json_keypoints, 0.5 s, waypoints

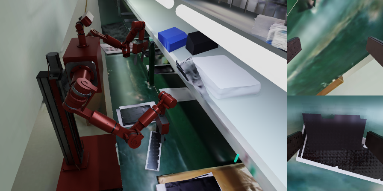R 407 -267 19, -1 0 -100, 8 -100 0, 88. L 359 410 212, -12 -3 -99, -64 -76 10, 94. Camera 184 -1124 925, 12 82 -56, 99 -14 0
{"right": {"points": [407.5, -267.3, 139.4, 402.5, -213.2, 19.7, 411.1, -320.4, 19.2]}, "left": {"points": [373.6, 414.1, 331.5, 322.5, 366.8, 218.3, 395.6, 453.4, 206.5]}}

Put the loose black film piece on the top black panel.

{"right": {"points": [408.0, -266.9, 141.3, 404.0, -220.6, 21.5, 411.2, -312.2, 21.1]}}
